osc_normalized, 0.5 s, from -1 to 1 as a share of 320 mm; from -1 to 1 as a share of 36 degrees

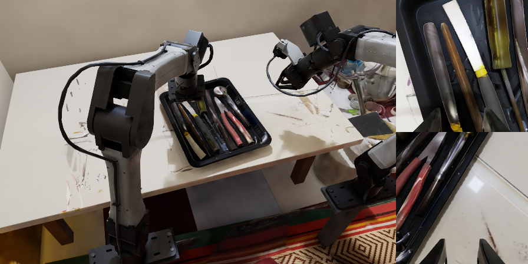R 316 -189 176, 48 35 -80, 59 -81 0, 24. L 372 88 134, 43 -9 -90, -18 -98 1, 31. Camera -296 232 743, 64 -17 -75, -27 -96 -1

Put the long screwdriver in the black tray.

[0.000, 0.000, 0.000, 0.000, 0.000, 0.000, 0.52, -0.215, 0.240, 0.079, -0.059, -0.205, -0.244, 0.38]
